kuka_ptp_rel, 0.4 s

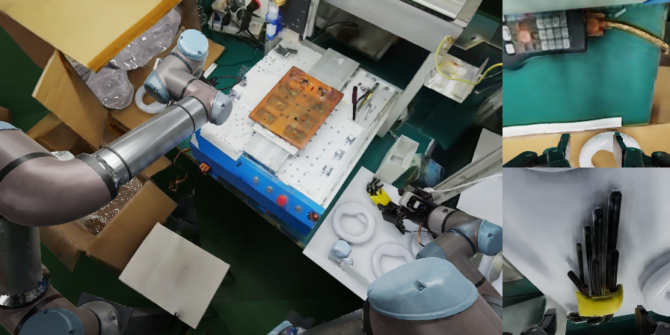R joints 48 -63 114 -140 -48 -90, 607 -437 51, 44 50 -74, -75 66 0, 83. L joints 72 -54 76 -114 -69 -81, 760 306 134, 16 34 -93, -90 43 1, 49. Camera 186 -100 994, 39 11 -91, 28 -96 0

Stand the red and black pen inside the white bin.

R: PTP_REL {A1 7.50, A2 -5.62, A3 5.03, A4 -21.01, A5 -3.86, A6 29.77}
R: GRIP(42.6)
L: GRIP(48.9)
